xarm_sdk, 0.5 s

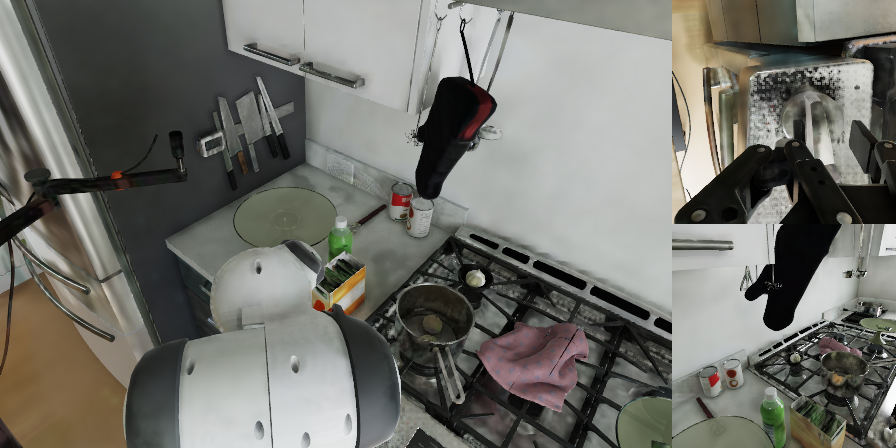R 260 128 66, 40 1 -92, 92 -4 40, 38. Camera -117 -214 892, 56 53 -63, 70 -72 2
arm.set_servo_cartesian([260.5, 127.6, 65.9, 156.5, -1.7, 88.0])
arm.set_gripper_position(363)

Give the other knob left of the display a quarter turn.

arm.set_servo_cartesian([262.8, 98.0, 75.8, 157.1, -13.9, 63.8])
arm.set_gripper_position(364)
